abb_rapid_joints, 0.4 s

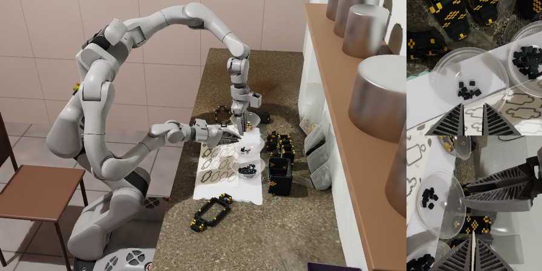R joints -49 -36 -51 -129 -65 -34 28, 524 56 151, 81 45 -36, 37 7 93, 4. L joints -61 30 132 -81 -148 53 30, 545 154 129, 10 -3 -99, -33 -94 -1, 27. Camera 532 -1551 1262, -9 82 -56, 99 10 0
T_ROB_R: MoveAbsJ [-48.6,-36.0,-51.3,-128.6,-65.4,-34.5,27.9], vmax, fine, tool0;
T_ROB_R: g_MoveTo 4.0;
T_ROB_L: MoveAbsJ [-60.7,29.5,131.6,-81.3,-148.4,52.5,30.4], vmax, fine, tool0;
T_ROB_L: g_MoveTo 27.1;

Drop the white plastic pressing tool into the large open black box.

T_ROB_R: MoveAbsJ [-46.1,-30.8,-45.7,-126.0,-58.1,-38.9,32.2], vmax, fine, tool0;
T_ROB_R: g_MoveTo 0.0;
T_ROB_L: MoveAbsJ [-55.8,29.3,131.2,-80.2,-145.6,49.5,30.6], vmax, fine, tool0;
T_ROB_L: g_MoveTo 29.1;
